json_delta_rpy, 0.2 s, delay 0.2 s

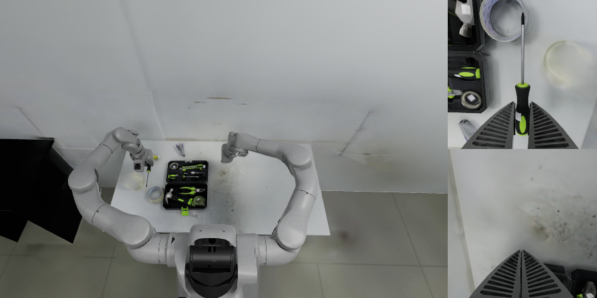R 594 -21 116, 25 21 -95, -97 -2 -26, 0. L 561 404 116, 23 2 -97, -6 100 0, 23. Camera -181 -31 1353, 57 0 -82, 1 -100 1

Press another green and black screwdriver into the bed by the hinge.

{"left": {"position": {"x": -4.7, "y": -29.4, "z": -0.4}, "rotation": {"roll": -0.3, "pitch": -0.5, "yaw": -12.0}, "grip": 0.00}}
